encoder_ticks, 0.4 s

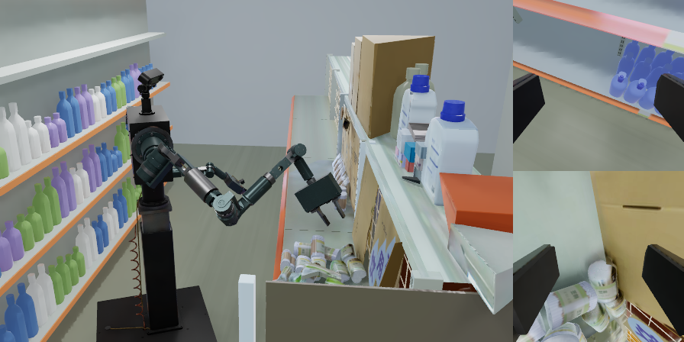R joints -43 38 72 -94 31 101 -50, 653 -636 109, 44 -41 -80, 66 -45 60, 59. L joints -80 -88 102 -103 15 46 -18, 602 422 -209, 75 2 -67, 2 -100 -1, 80. Torso joints 84. Base. Head -31 36. Camera -78 -2109 885, 26 90 -34, 96 -28 0
1561,2475,2866,982,2398,3201,1481,59,1140,1041,3209,872,2215,2577,1842,80,84,0,0,2048,1695,2457

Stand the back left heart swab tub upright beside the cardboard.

1598,2464,2799,1079,2349,3205,1343,59,1140,1041,3209,872,2215,2577,1842,80,84,0,0,2048,1696,2457
